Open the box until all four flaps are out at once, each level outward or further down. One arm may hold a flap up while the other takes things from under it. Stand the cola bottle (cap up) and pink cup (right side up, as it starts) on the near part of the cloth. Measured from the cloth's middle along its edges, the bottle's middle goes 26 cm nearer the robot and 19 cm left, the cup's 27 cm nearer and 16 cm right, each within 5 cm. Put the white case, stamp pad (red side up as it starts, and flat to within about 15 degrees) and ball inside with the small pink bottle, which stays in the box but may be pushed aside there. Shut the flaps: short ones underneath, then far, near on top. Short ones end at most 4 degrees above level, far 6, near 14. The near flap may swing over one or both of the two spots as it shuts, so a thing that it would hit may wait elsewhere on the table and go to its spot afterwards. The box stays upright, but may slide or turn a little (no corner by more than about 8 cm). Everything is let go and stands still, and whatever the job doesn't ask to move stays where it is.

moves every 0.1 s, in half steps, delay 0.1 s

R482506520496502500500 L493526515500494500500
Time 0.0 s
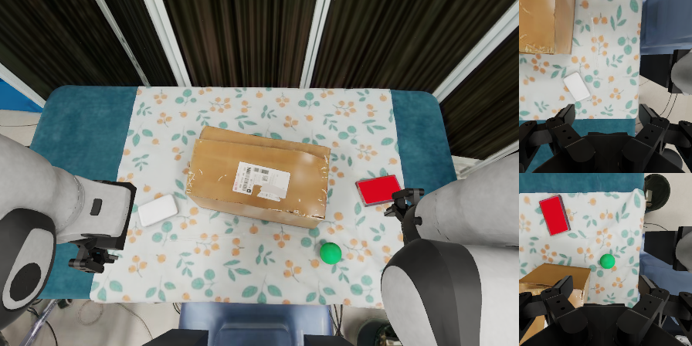C569 R561632266499600501497501400085e557546150 L434632269497600498496498400085e433546154

R463512538491502500500 L487552529500486500500
R451516555487502501500 L484570539501484498500
R469510539491502500500 L489546528501490498500
R474506534493504501500 L491536525503490499500
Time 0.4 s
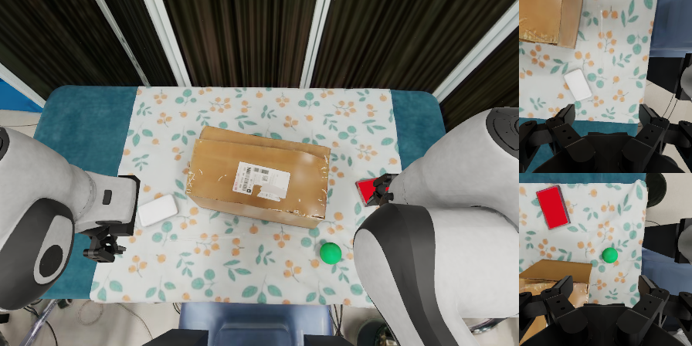C569 R554635274499600494496494400085e557542161 L432643275498600498505498400085e433543163

R463508534493504501500 L489544528500486500500
R449516549488504501500 L485568537500484500500
R467512538491502500500 L491550529500490500500
R474506534491502500500 L490538526503490499500
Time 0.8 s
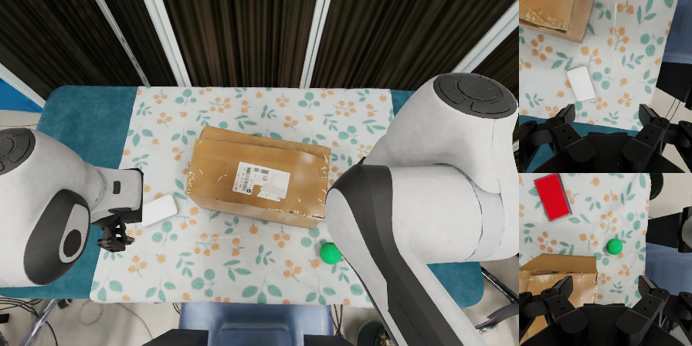C569 R546637282498599488493488401085e556540174 L429654281499600499514499401085e434540174

R467506533491504500500 L488540527500488500500
R452514548487504501500 L484566536500486500500
R467514538491502500500 L491550529500490500500
R472506533493502501500 L492538527503490499500
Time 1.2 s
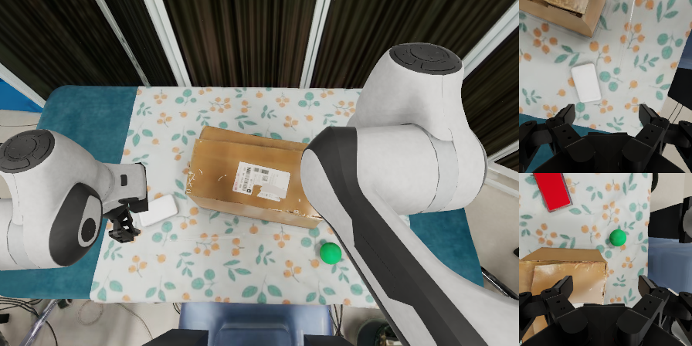C569 R539640290497598482491482402085e555539188 L427664286499600499523499403085e433539186

R465504534490504502500 L489540528501486498500
R452514548487504501500 L483566538500484500500
R468516541491502500500 L489552528500490500500
R472508533493502501500 L491540529502490501500
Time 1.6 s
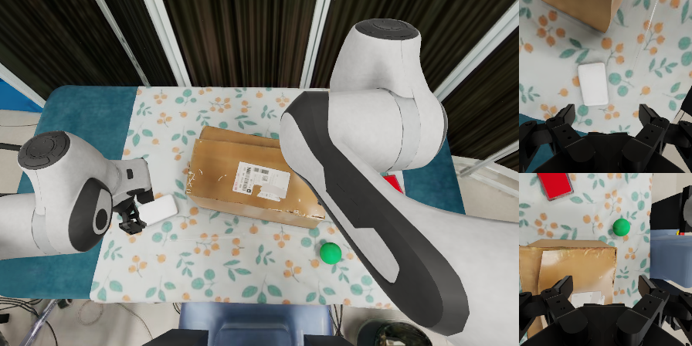C569 R531642298496597476490475404085e554541201 L425675292499600499532499405085e432540199

R465502533491502500500 L488540527500486500500
R452512548487502501500 L484564536500484500500
R467516538489502500500 L489550528500490500500
R473510536491504500500 L496514514
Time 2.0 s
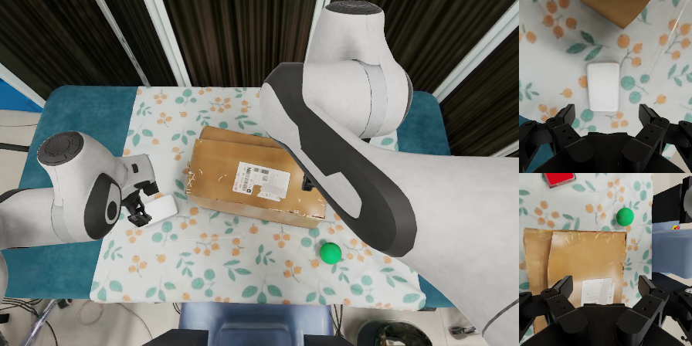C569 R524645305495595469488469406085e552545213 L422685298500600500540500409085e431542210

R465504539491504500500 L500490500
R452512548488504501500 L501496498
R469516534491502500500 L501504498
R480506524494502499500
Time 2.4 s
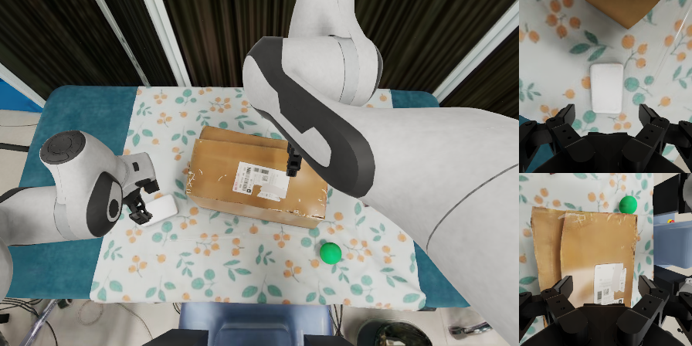C569 R517647313494593464486463408085e550551225 L422683298500600500540500409085e430543212

R481496518496502500500
R476504524493500501500
R481512522493502501500
R487506518
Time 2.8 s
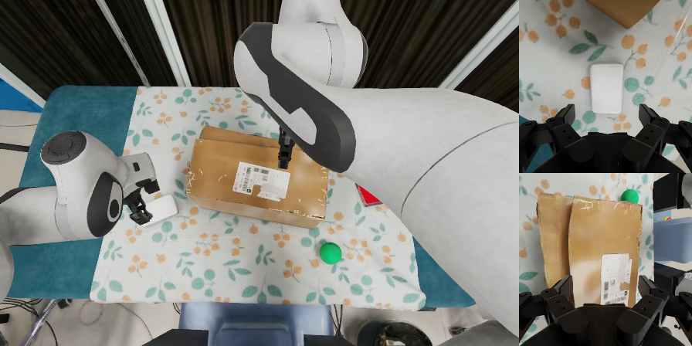C569 R513648317493592461485460410085e549555230 L422683298500600500541500409085e430543212

R488500512
R488500508498500499500
R489504510496500500500
R490506513
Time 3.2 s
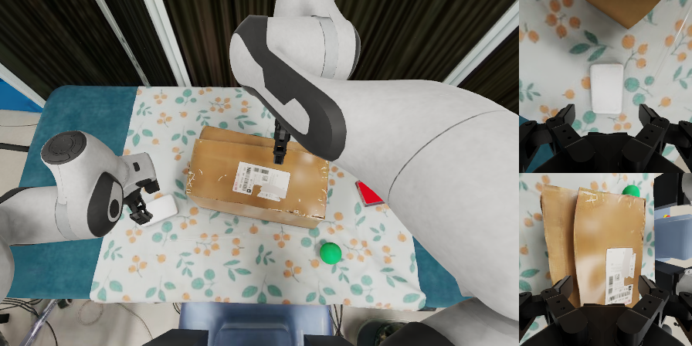C569 R511648319493591460485459410085e548558234 L422683298500600500541500409085e430543212

R491504511496502500500
R494502504
hold
hold
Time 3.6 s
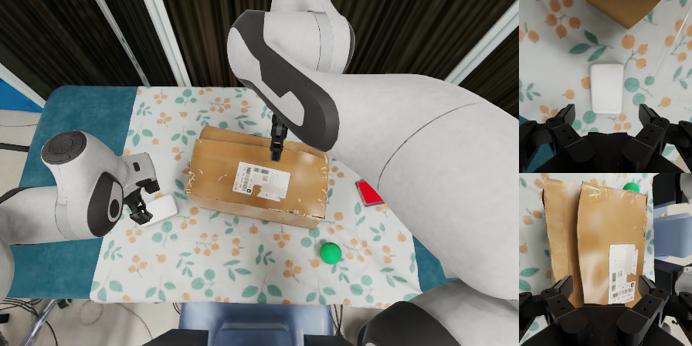C569 R510648321493591458484458411085e548560237 L422683298500600500541500409085e430543213

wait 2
L498524499
L498550499
L500568500
L499564502
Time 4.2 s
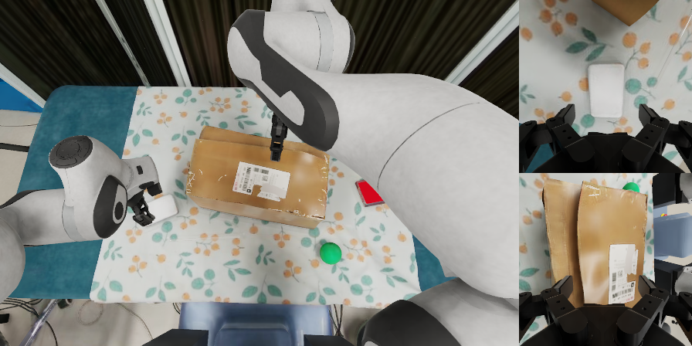C569 R510648321493590458484457411085e548560237 L422692297500600499541499409085e430545218

L499530502
L499524502
L499526502
L500538500
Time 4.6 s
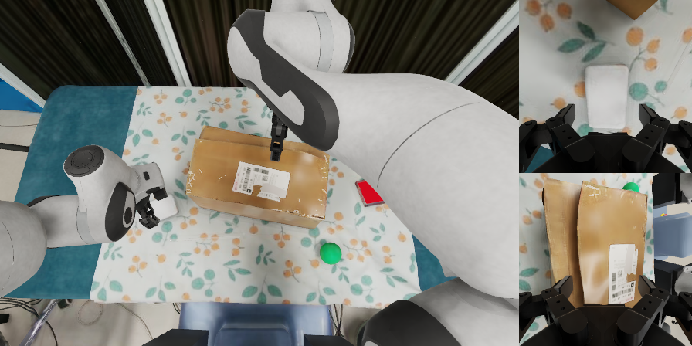C569 R510648321493590458484457411085e548560237 L422699298500600499541500409085e429548225

L499524502
L499512502
L497510501
L498518499
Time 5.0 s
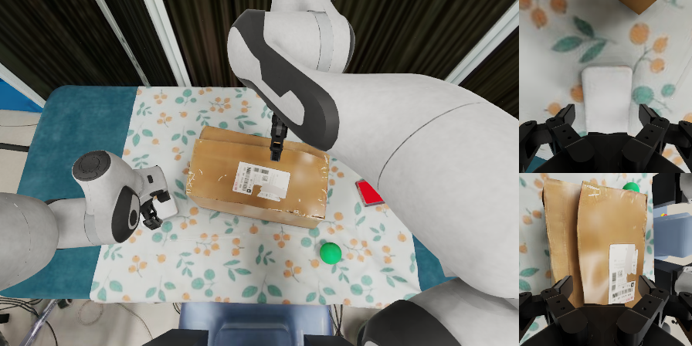C569 R510648321493590458484457411085e548560237 L422703298500600499541500409085e429551229

L499514502
L499508502
L500508500
L498514499
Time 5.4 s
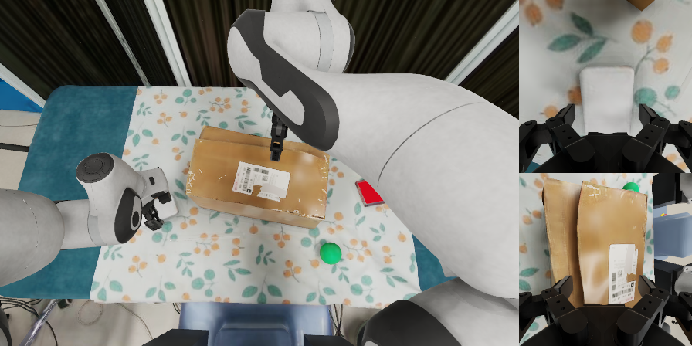C569 R510648321493590458484457411085e548560237 L422706298500600499541500409085e428552231

L498516499
L499508502501502498460
L499500502501502498460
L499498502500500500460
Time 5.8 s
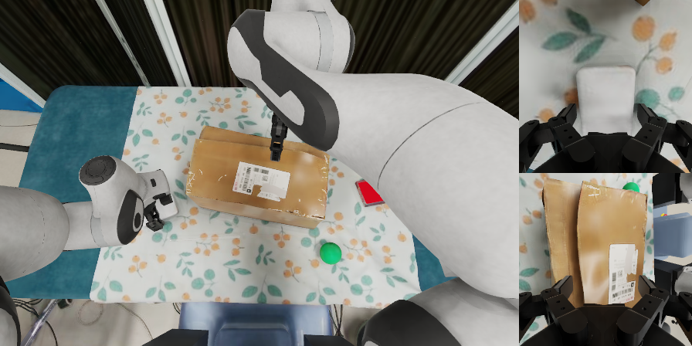C569 R510648321493590458484457411085e548560237 L422708298500600500540500408071e428553233

L500498500500500500460
L501500498500500500460
L501500498500500500460
L499500497500500500460
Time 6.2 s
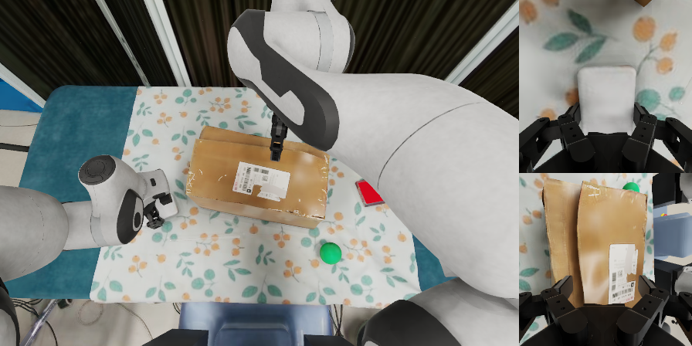C569 R510648321493590458484457411085e548560237 L422708298500600500540500408065e428553232

L499500497
L499500497
L498500499
L500500500
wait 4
R494514499 L500472500
R489530500 L500444500
R491536496 L487422499
R495530491 L473426497
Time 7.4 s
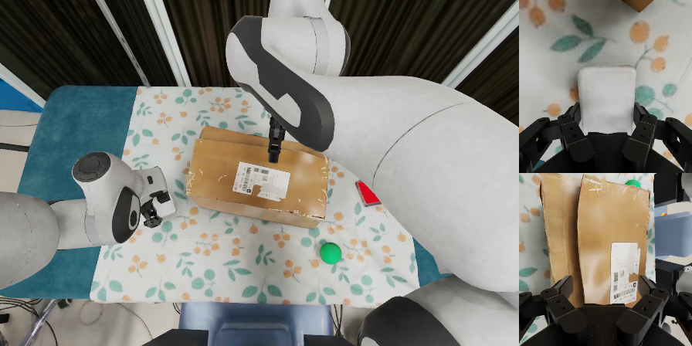C569 R509653320493590457484457411085e547561237 L422699298500600500540500408065e428549226

R500520489 L464440497
R499520488 L457448498
R499522488 L453448496
R496522489 L445450495
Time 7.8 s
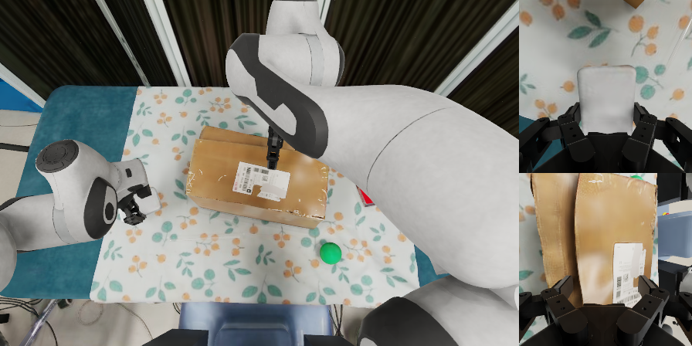C569 R508658318493590457484457411085e547561237 L413687297500600500540500408065e428544216

R499514493 L460466497
R499494493 L465466500
R500476491 L459462499
R499466487 L442448498
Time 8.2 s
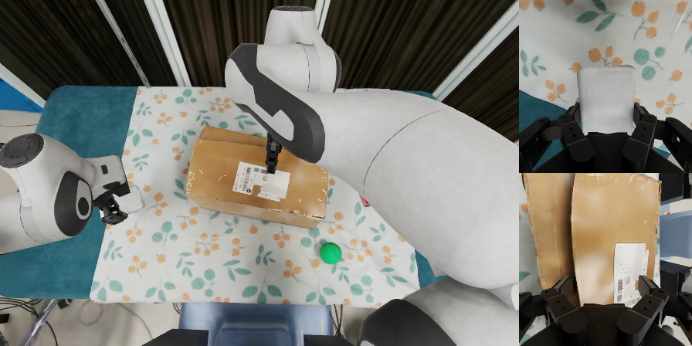C569 R508657317493590458484457411085e547560236 L404680296500600500540500408065e427542210

R499478488 L458460496
R497462481 L451452497
R494438473 L431438497
R491410448503500499500 L400414492
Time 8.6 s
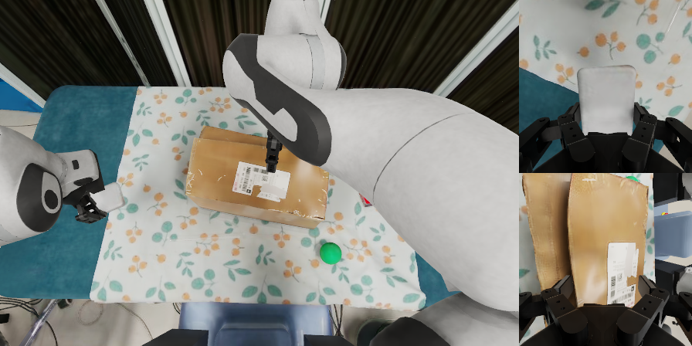C569 R508649314493590458484457411085e548556231 L392670295500600500540500408065e426541204

R488408429 L406414490
R488440424507500499500 L432438495
R491464432509502500500 L443452500
R490476439512502499500 L446454498
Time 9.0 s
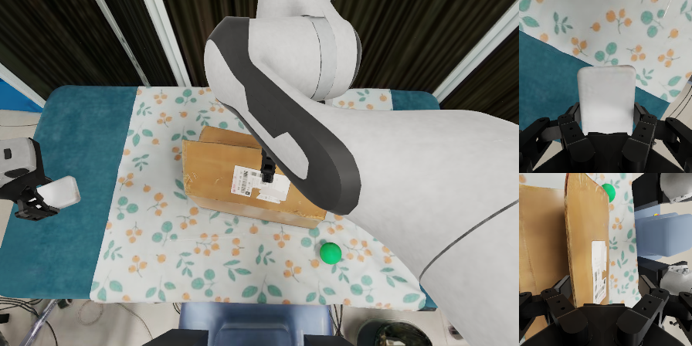C569 R505634301494592462484462409085e549547217 L375656294500600500540500408065e425540199

R494482455507500499500 L461464498
R491486452509500500500 L485482500
R491496443512500499500
R490496425514500498500
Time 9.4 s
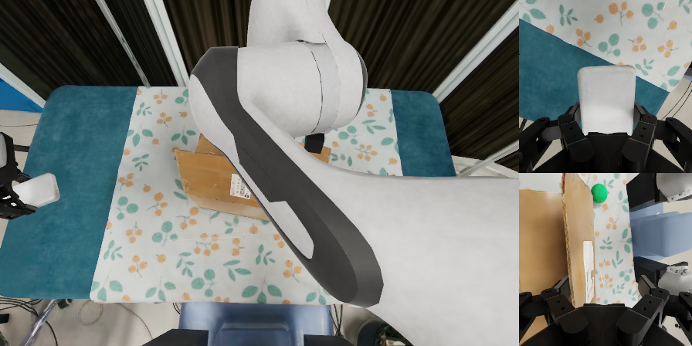C569 R503631291495595468484467407085e550542203 L371652293501600500540499408065e425540198

R491490443512500499500 L497498503
R493502453511502500500
R494518451513502499500
R489522427517500497500
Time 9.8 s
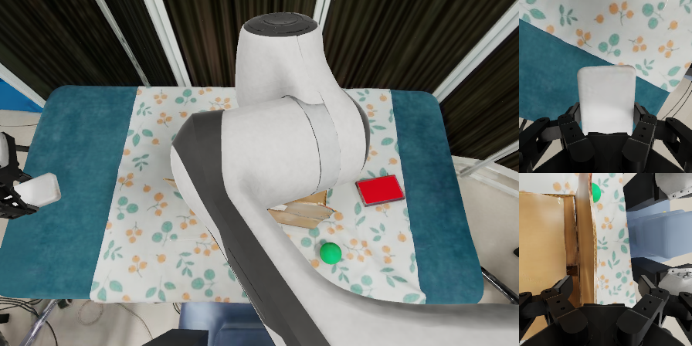C569 R501631279496597476483475405085e552540188 L371651293500600500540500408065e425540198

R489510442513500499500
R493512453513500501500
R495524454513502499500
R490530430517500497500
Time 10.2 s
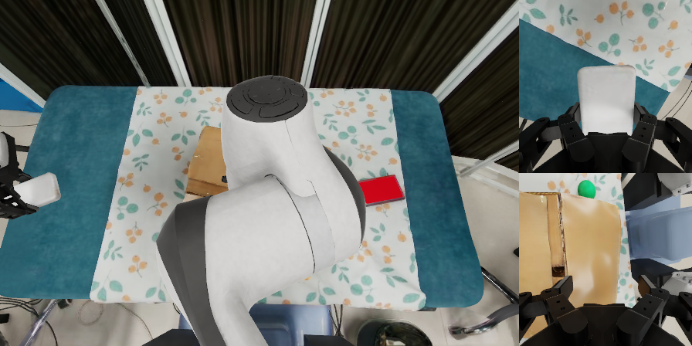C569 R499634268498599485483485403085e554540174 L371651293500600500540500408065e425540198

R490518445514500498500
R495516511518500499500
R495524564522500499500
R494530561520500496500
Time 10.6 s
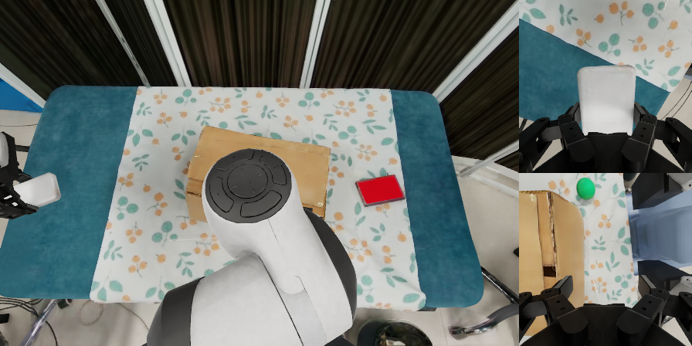C569 R497638267499600499483499402085e555541166 L371651293500600500540500408065e425540199

R490528550520500496500
R492522560526500496500
R497522556523500497500
R496530553520500496500
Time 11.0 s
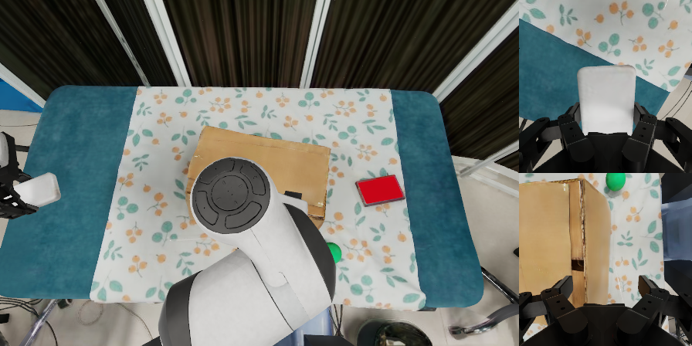C569 R496643278502599515483515403085e551540173 L371651293500600500540500408065e425540199

R492524560524500495500
R492522556522500495500
R493526554521500496500
R494520557521500496500
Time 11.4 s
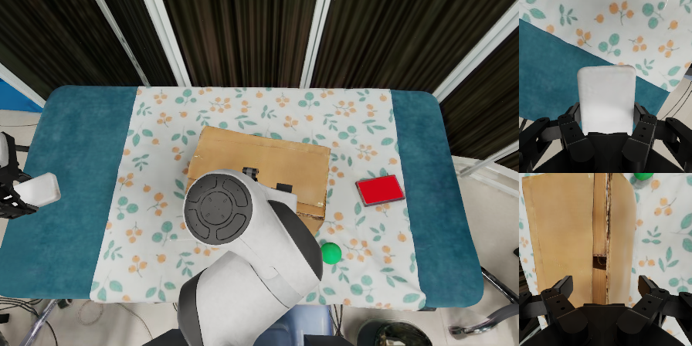C569 R494647289505595529484530406085e548540181 L371651293500600500540500408065e425540199

R493522554521500496500
R498516530512500499500
R497508525512500499500
R498506523510500498500
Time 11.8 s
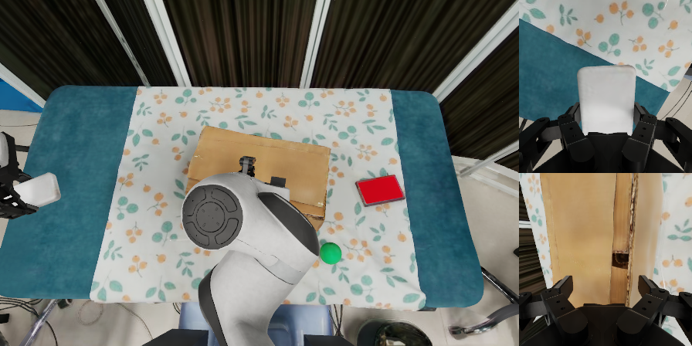C569 R493650297507592539484540410085e547540188 L371651293500600500540500408065e425540199

R497512527511500496500
R496512523507500499500
R498506519509500500500
R499504513507500499500
